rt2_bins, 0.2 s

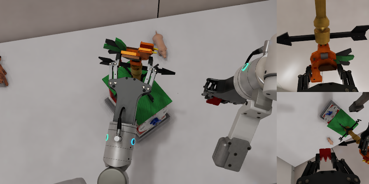R 428 -153 405, 27 13 -96, 34 92 22, 26. L 550 -9 369, 93 -31 21, 32 95 -1, 61. Camera 183 39 1065, 39 -6 -92, -15 -99 0

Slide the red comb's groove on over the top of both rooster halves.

0 134 105 160 99 107 126 223 128 128 128 128 128 128 94
